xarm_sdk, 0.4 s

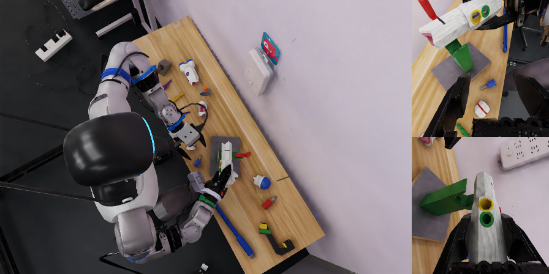R 256 -29 140, 71 68 -17, 36 -15 92, 35. L 185 56 127, 34 -69 -64, -90 -43 -1, 60. Camera 148 -161 1067, 8 26 -96, 95 -30 0
right.set_servo_cartesian([256.0, -29.0, 140.5, 100.5, -20.5, 130.2])
right.set_gripper_position(373)
left.set_servo_cartesian([184.7, 55.6, 126.8, -179.5, -50.5, -64.7])
left.set_gripper_position(639)

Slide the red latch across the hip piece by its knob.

right.set_servo_cartesian([254.7, -29.2, 134.5, 100.6, -20.6, 130.4])
right.set_gripper_position(0)
left.set_servo_cartesian([184.4, 55.8, 126.6, -179.5, -50.5, -64.7])
left.set_gripper_position(642)
